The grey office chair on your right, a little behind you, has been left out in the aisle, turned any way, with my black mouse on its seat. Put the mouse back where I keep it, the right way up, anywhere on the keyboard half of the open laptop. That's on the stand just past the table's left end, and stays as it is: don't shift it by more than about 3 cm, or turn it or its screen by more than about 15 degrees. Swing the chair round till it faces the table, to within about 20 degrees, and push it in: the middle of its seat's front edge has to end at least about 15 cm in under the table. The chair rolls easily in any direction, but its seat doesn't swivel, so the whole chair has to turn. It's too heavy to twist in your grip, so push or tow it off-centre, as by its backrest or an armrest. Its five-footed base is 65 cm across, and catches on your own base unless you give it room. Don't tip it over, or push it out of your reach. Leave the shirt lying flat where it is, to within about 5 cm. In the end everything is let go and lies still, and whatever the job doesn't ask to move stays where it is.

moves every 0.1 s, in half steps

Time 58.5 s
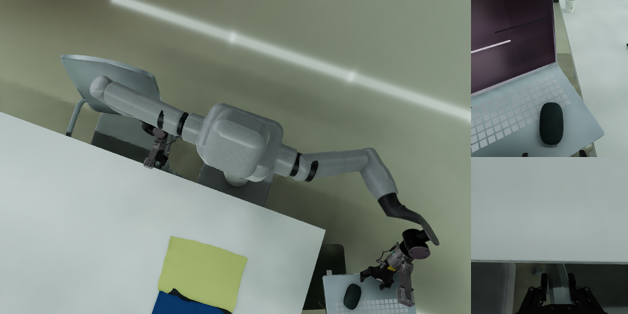C580 R400863296473580446406491532028e385740346 L627779174475572435407500536069e622759287

R497496484
R498496486
R498494486
R499494487
R499496487
R499496487
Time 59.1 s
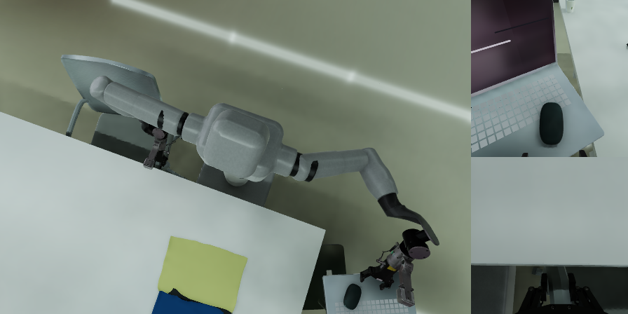C580 R399863295474579445406491532027e385740346 L627779174475572435407500536069e622759287

R499496489
R500496491
R501496493
R499496494498502501540
R499496494498502501540
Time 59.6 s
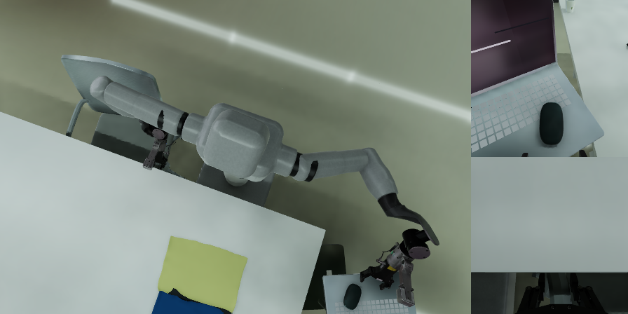C580 R399862292473578443406491533044e385740346 L627779174475572435407500536069e622759287

R502500499500500500536
R504510518506500499516
R503508516
R501504511
